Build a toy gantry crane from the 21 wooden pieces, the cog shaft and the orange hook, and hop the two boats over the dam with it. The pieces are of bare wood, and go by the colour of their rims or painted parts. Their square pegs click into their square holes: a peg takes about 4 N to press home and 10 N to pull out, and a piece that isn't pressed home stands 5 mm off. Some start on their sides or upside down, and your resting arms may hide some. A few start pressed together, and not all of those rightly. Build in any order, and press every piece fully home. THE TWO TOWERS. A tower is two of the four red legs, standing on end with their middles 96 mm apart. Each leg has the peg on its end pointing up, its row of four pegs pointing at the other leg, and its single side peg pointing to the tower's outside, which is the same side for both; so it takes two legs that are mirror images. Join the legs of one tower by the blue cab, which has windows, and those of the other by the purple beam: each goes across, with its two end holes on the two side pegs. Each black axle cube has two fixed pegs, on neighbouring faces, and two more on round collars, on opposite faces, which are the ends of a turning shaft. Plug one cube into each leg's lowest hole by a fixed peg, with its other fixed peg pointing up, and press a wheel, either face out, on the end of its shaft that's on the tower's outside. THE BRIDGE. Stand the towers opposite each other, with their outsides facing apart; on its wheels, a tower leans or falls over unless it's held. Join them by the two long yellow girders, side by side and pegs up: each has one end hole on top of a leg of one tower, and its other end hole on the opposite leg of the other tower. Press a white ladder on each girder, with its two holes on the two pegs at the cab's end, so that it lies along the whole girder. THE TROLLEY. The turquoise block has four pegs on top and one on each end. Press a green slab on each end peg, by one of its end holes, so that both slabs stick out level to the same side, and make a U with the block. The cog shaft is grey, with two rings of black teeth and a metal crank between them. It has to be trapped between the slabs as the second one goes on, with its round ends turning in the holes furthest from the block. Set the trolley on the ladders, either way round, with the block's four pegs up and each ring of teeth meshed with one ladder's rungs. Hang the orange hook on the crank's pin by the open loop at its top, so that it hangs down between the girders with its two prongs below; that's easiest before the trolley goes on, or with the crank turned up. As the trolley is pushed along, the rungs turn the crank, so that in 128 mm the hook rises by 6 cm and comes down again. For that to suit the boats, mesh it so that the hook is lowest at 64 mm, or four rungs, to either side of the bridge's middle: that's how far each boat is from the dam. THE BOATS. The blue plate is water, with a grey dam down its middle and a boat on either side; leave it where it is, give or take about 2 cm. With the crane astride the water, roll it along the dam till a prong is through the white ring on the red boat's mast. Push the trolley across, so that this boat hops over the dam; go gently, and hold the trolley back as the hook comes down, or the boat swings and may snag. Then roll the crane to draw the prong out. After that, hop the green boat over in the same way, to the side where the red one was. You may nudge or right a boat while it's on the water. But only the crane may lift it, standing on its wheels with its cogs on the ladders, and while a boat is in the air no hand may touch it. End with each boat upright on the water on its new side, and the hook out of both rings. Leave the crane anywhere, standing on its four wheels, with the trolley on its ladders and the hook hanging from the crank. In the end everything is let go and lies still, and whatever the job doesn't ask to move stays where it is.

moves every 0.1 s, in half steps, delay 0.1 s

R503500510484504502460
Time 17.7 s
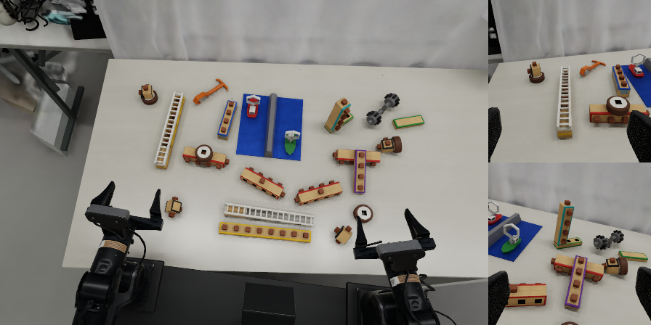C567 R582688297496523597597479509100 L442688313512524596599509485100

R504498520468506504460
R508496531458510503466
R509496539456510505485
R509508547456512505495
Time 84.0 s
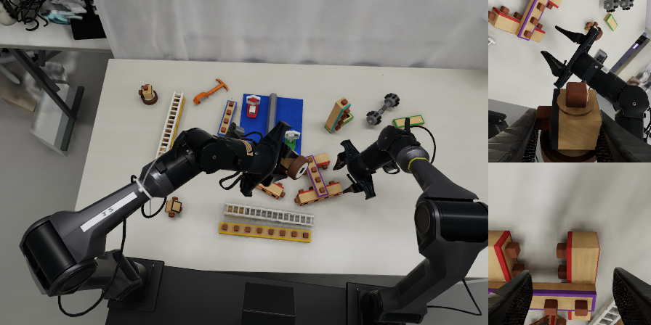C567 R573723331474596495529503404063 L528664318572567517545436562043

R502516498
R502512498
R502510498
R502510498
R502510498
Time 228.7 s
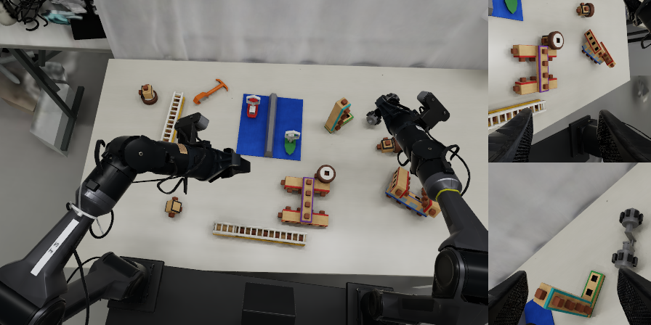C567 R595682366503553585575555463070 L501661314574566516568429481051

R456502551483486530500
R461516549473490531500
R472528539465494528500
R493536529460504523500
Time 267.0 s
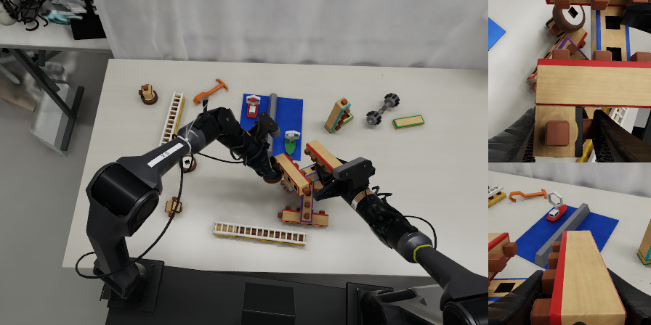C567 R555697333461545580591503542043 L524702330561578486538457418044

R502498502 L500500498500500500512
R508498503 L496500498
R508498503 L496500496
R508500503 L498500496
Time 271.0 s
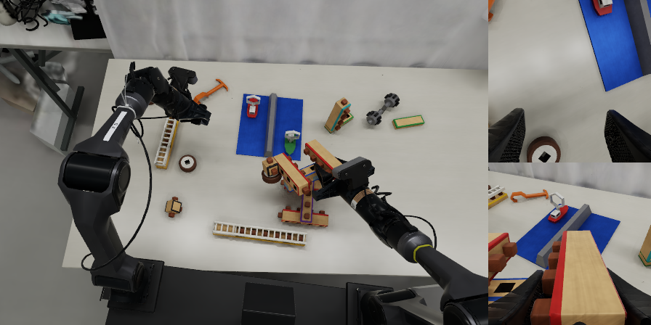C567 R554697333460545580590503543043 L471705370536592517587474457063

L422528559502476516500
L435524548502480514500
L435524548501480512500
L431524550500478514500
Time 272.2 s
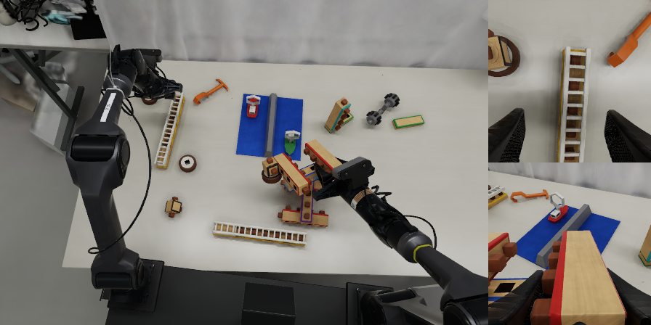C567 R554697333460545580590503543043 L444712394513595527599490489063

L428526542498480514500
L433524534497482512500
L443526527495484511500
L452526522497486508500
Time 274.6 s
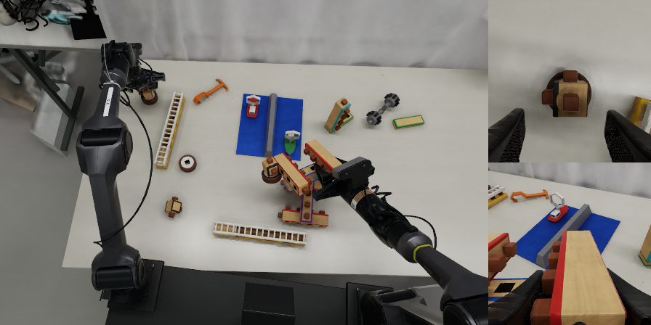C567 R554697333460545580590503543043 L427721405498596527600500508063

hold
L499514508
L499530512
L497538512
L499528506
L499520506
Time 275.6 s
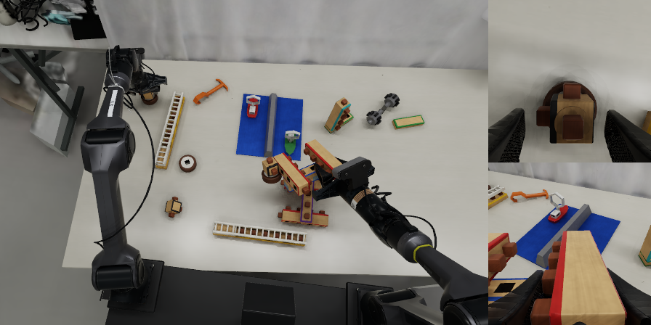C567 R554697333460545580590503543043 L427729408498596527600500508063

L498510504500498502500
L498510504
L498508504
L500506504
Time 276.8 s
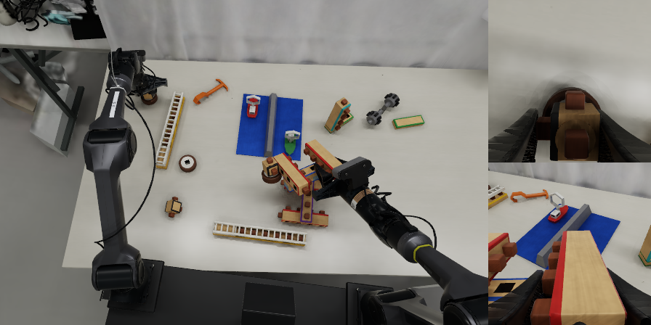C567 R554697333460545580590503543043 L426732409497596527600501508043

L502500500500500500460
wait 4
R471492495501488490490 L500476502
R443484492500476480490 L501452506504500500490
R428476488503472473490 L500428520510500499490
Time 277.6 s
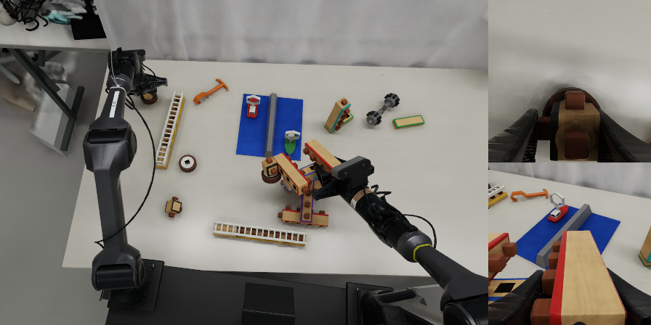C567 R551696333459547578589500546043 L426730409497596527600501509043

R428470486505472473490 L500416532518500500490
R444472486505478477490 L500416534520500502490
R450468486507480477490 L515422528520496496490
R448462484509480477490 L529418525519492488490
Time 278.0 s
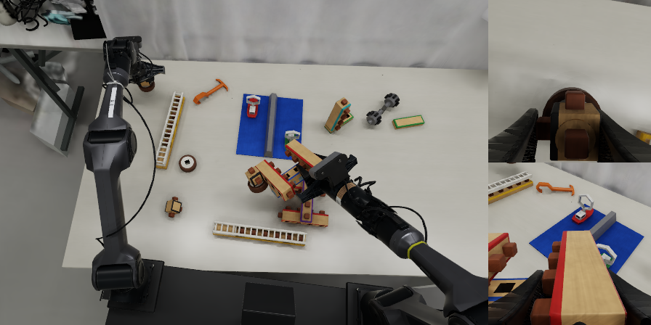C567 R540692332454551573580487559043 L426719415496593537600500509043

R452460485509482477490 L535418522519492486490
R450450482513482476490 L559428505511490477490
R447442480517484474490 L579444489505486469490
R458446481516486478490 L576458481501488470490
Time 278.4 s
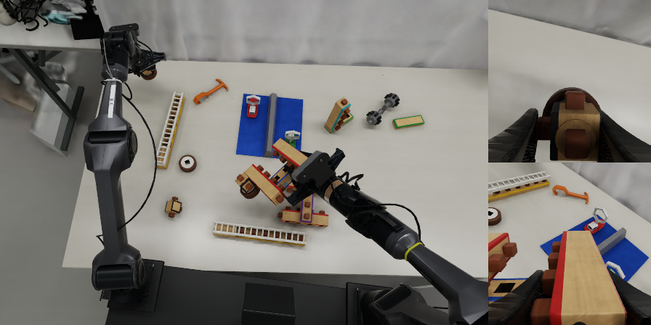C567 R532686330453553571571475565043 L431710418501590543598492515043

R459446478517488476490 L582464475496486468490
R459446473519488472490 L584464474496484466490
R469456475517492476490 L570466480497484472490
R479478472515494474490 L574462475497484470490
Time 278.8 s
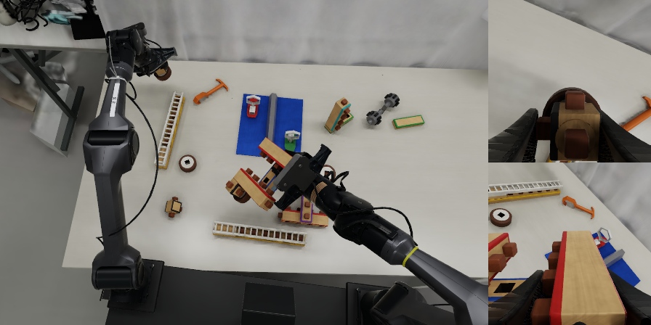C567 R523678325454553571559458569043 L444706413513591540593475527043

R486502469511496469490 L577460471494484468490
R495508476509498471490 L568464474495486470490
R495512476511498469490 L571462470495484470490
R495518472512496464490 L574462463492484469490
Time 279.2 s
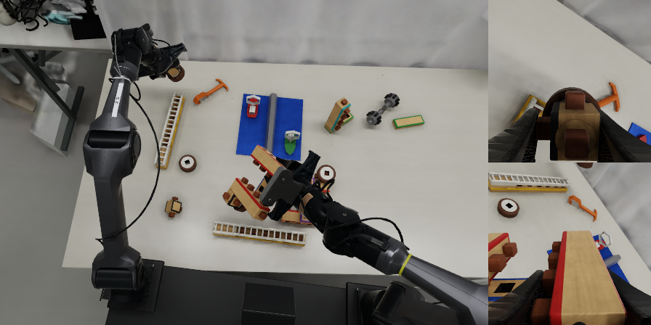C567 R520678321458555572551449569043 L452703409521590538586465536043

R500516480512498468490 L565464468493486473490
R500510480514498468490 L567460466491484471490
R499504478518500466490 L572460462488482469490
R502500484519500470490 L560464465491486473490
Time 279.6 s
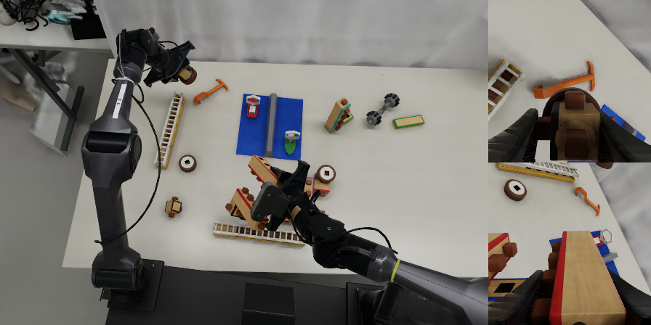C567 R517681315465558574537436568043 L463699403531589535575455548043

R502492482523500471490 L564464460489486473490
R502486480527500469490 L567462456487484471490
R502486486525502475490 L558464463489486475490
R500478484529500475490 L562462459487484473490
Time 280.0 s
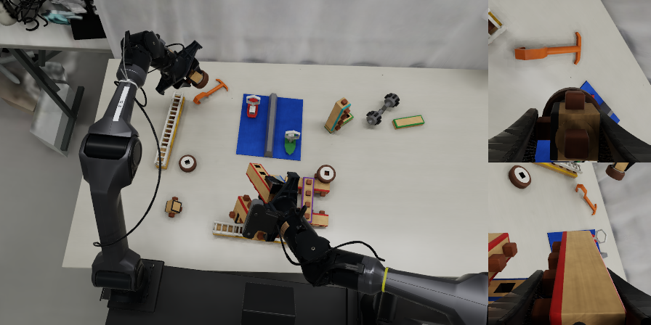C567 R515682310470555578524426562043 L472695396539587531563450560043

R498470480533500476490 L565460452484482470490
R500468486530500478490 L554466460487486475490
R506474497523502487490 L557464455485484474490
R511480505515504492490 L561462449483484472490
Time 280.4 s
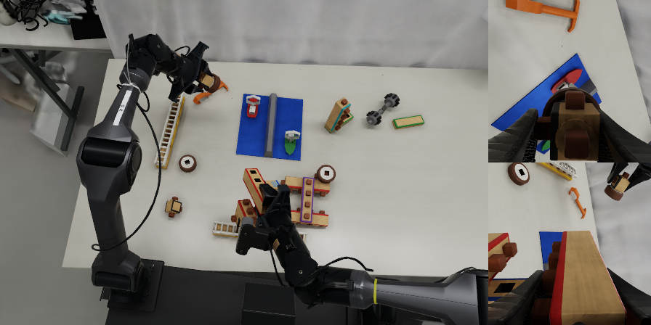C567 R513679306472549582516418554043 L480692390547584527550449570043

R513484509511506495490 L549466456487486477490
R515486508511506495490 L553464452483486476490
R513488509509506495490 L556460445481484472490
R513488509509504495490 L545466457483488478490
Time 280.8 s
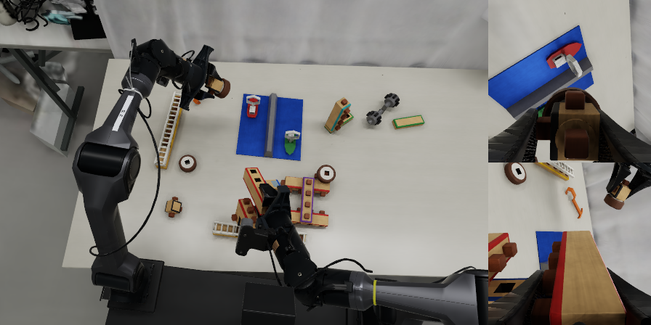C567 R513679307474548584515417553043 L487688382555580523537452580043

R511490509507504495490 L549464450481486476490
R507492505506502497490 L552464442477484474490
R504496502 L543470453482488480490
L544466449479486478490
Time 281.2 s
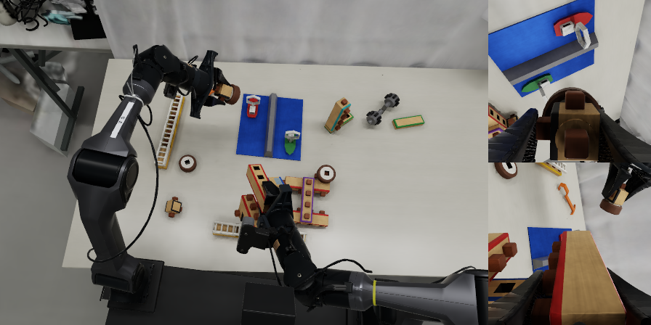C567 R515677308476546586515415550043 L494685374561577519523459588043

L548464440475484475490
L552460428469480471490
L554458423466478470490
L552458424465480472490
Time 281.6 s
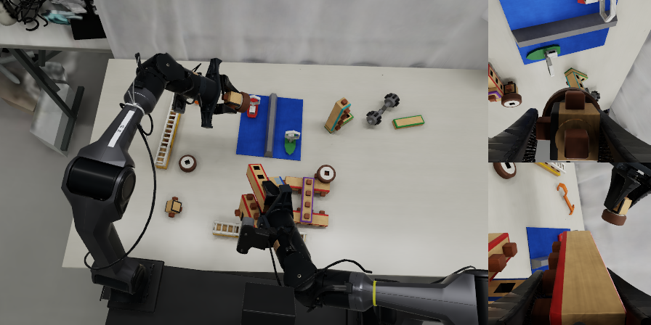C567 R515677308476545586515414550043 L500681366567572515511470595043

L548460424465480472490
L543462423463480472490
L541464423463480474490
L540464423461482474490
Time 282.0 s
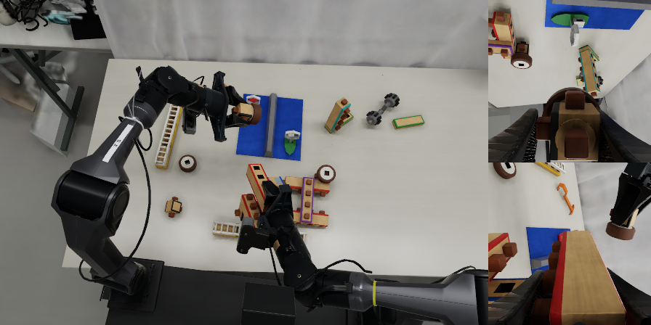C567 R515677308476545586515414550043 L507676352576565510494492599043

L535464421459482475490
L533466422459482475490
L531466422459484476490
L522474447472490483490
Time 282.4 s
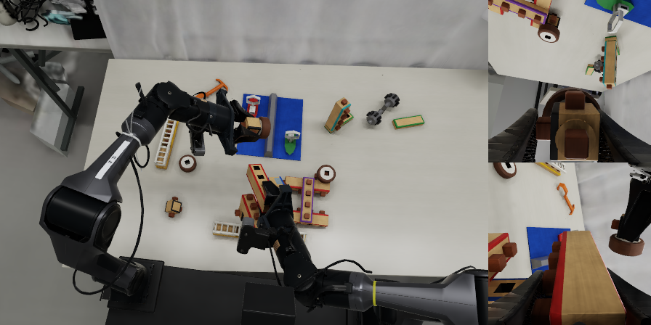C567 R515677308476545586515414550043 L511673342581558505484513598043

L519476452474490485490
L517478452474490485490
L516478450472490485490
L513484456476494487490
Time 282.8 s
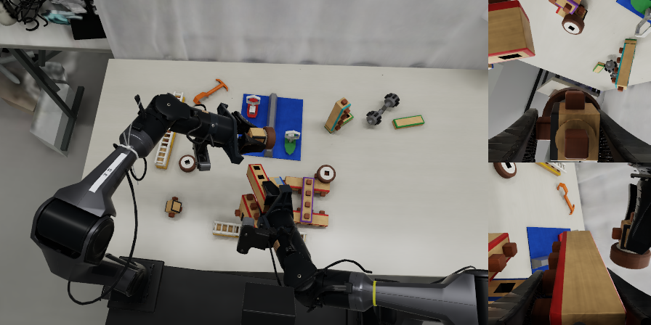C567 R515677308476545586515414550043 L514670333585553503478531593043

L510492463483496490490
L509496469487498491490
L507496473491498493490
L507494475491498493490
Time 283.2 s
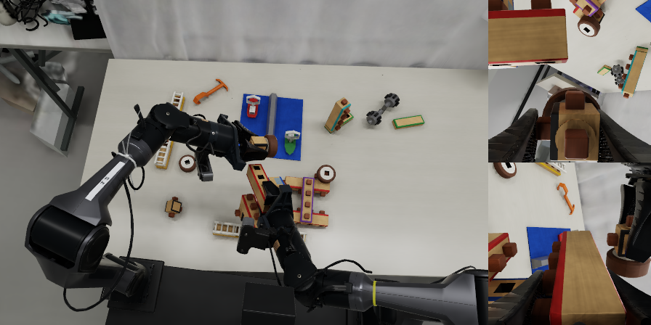C567 R515677308476545586515414550043 L514671329586551501476538589043

L507494475491498493490
L507494475491498493490
L505492477493498493490
L506490483495500493490
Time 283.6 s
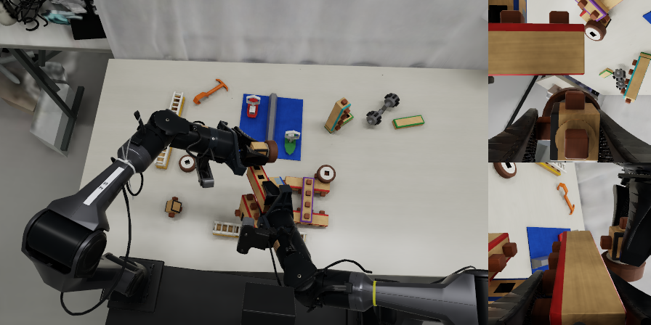C567 R515677308476545586515414550043 L514672326587550501475542587043

L505488489497500494490
L505488491
L505488491
L505490491
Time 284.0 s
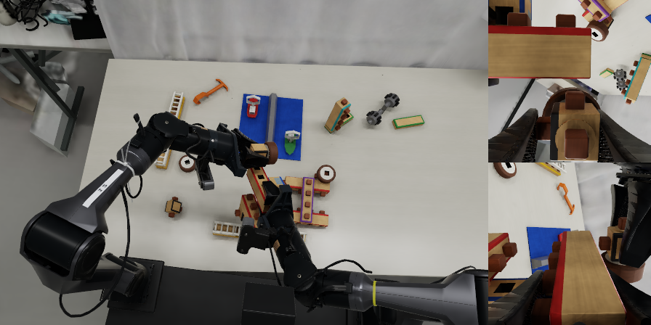C567 R515677308476545586515414550043 L514672326587549501475543587043

L505492491
L503494494
L502498496
hold
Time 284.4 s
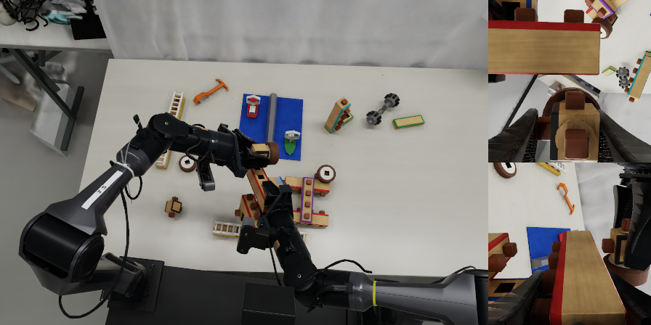C567 R515677308476545586515414550043 L515671325588548501475543587043

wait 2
L500500498500502498490
L502502498498502496490
L500504496
L498506498
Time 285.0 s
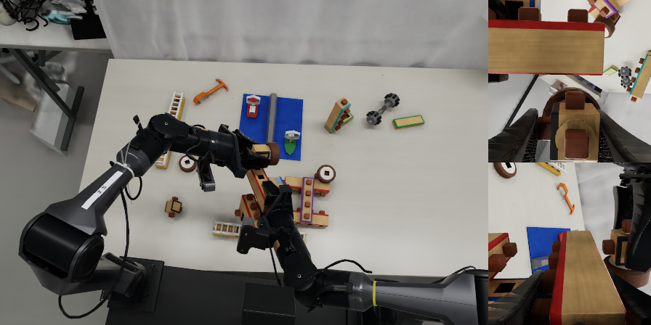C567 R515677308476545586515414550043 L515671325589546500476544586043

L498510498
L498510498
L498508500
L498504502
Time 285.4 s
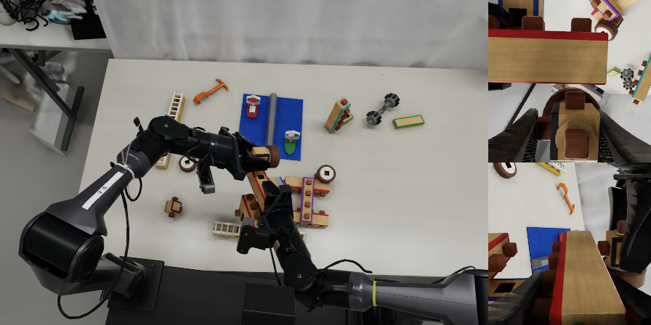C567 R515677308476545586515414550043 L515672324589546499477545586043

L498502504
L498502504
L498502504
hold
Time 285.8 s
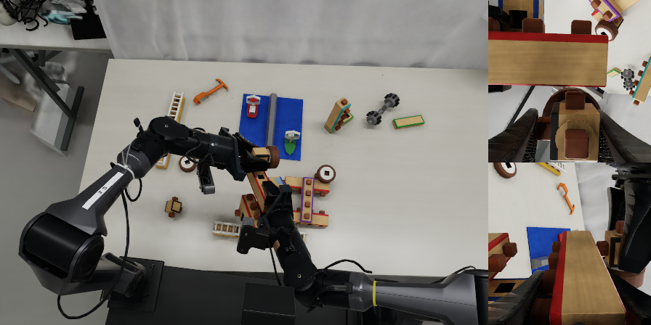C567 R515677308476545586515414550043 L515672324589546499478545586043

L499498508
L499496512500496502490
L500494514
L499498512
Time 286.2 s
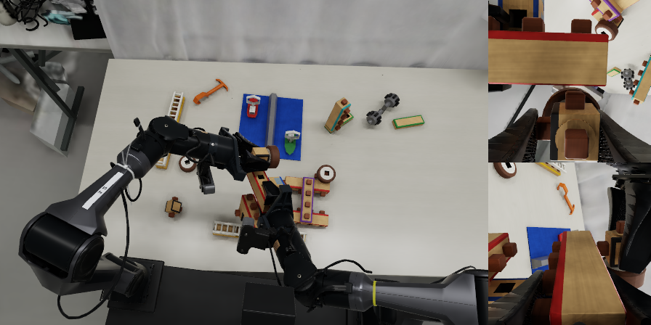C567 R515677308476545586515414550043 L515671324589546500477545586043

L497504508
L496508504
L496510504
L496510504
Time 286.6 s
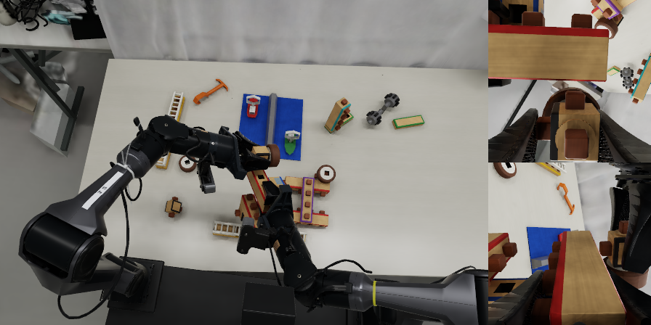C567 R515677308476545586515414550043 L515672324589546500477545586043

L496506504
L496504504
L498504504
L498504504
L498504504
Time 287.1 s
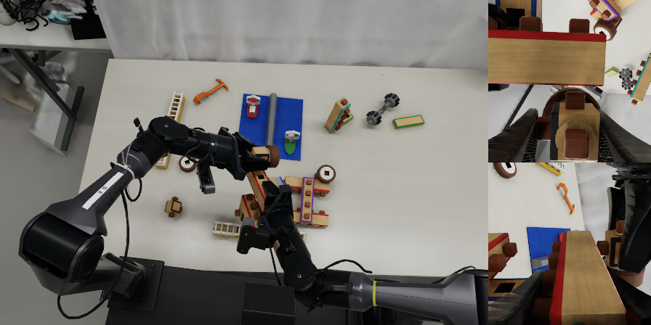C567 R515677308476545586515414550043 L515672324589546500476545586043

L498502502
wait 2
L498504500
L498504498
L498506496
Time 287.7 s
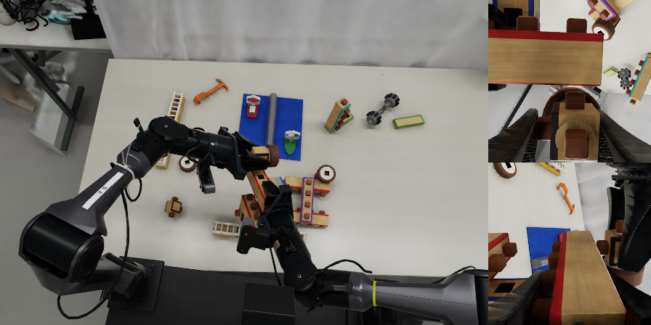C567 R515677308476545586515414550043 L515673324589546501476545586043

L498506496
L498506496
L500504496
L500502496
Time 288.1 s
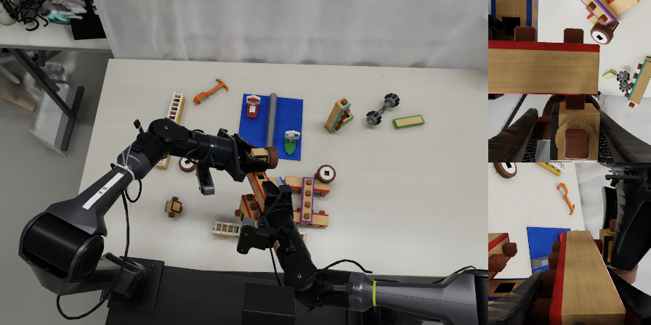C567 R515678308476546586514414550043 L515674324588547501476544586043

L499502494
L499504494
L499506492
L499506492
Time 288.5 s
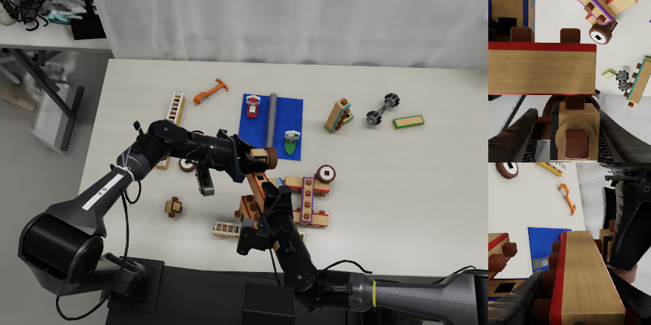C567 R514678307475546585514415550043 L514674324588547501475544586043

L501504492
L501504494
L501504494
L501504494
L501504494
L501504494
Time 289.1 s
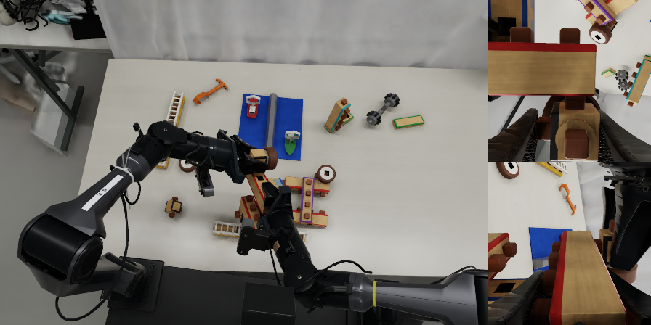C567 R514678307475546585514415550043 L514675324589546502475544586043

L499504494
L500502496
L500502496
L500502496
L500502496
L500502496
L500502496
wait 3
L502496500
L502490502
L504484504
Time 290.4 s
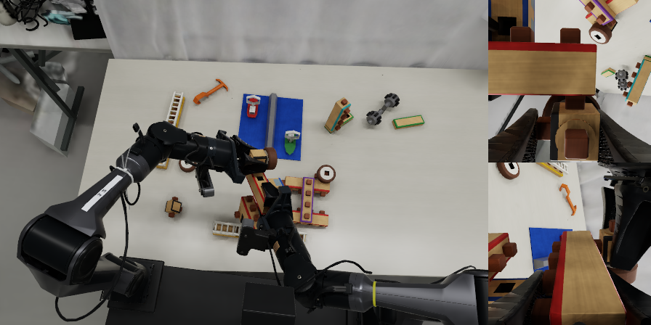C567 R514678307475546585514415550043 L514675324589546502475545586043

L504478504
L505480506
L505482506
L505484506
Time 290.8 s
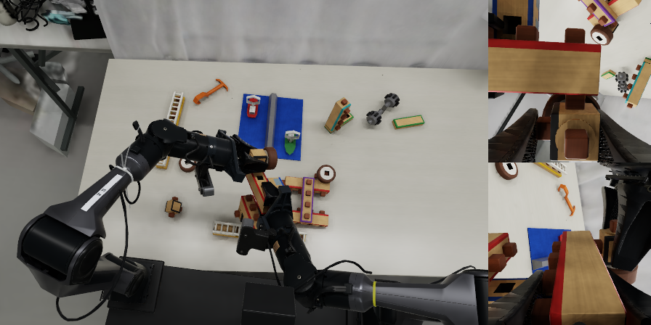C567 R514677307475545586514414550043 L514674324588547501475546585043

L505488506
L504490504
L504492504506502497490
L504494504506502497490
L502496502
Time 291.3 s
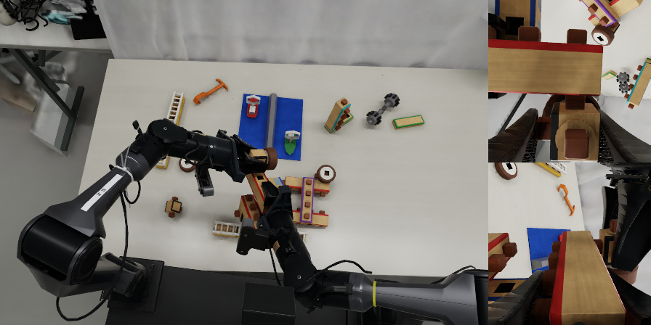C567 R514677307475545586514414550043 L514674323588547500475546585043

L502498502
L502500500
L502502500
L502504498
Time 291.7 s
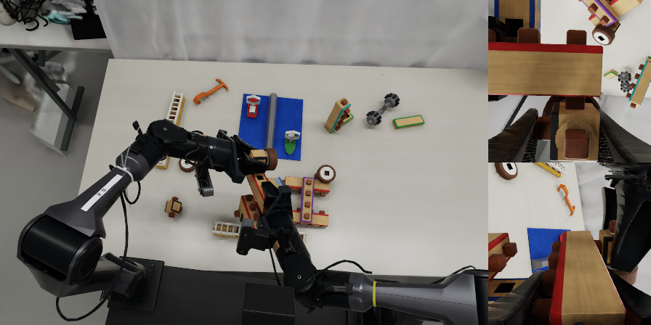C567 R514677307475545586514414550043 L514674323588547500476545586043

L502502500
hold
hold
hold
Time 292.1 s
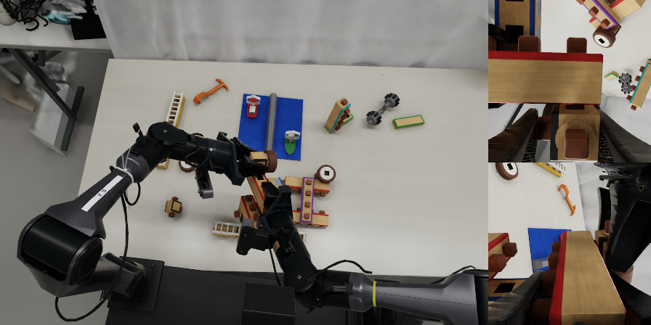C567 R514678307475546585515415550043 L514675322588547500477545586043

L500498502
L502498502
L502498502
hold
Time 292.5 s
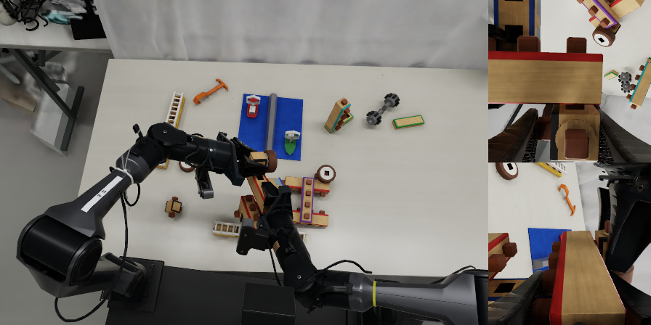C567 R514678307475546585515415550043 L514675322589546500476545586043

hold
hold
L500502500500498498490
L498508498498498496490
R500496502 L498510496
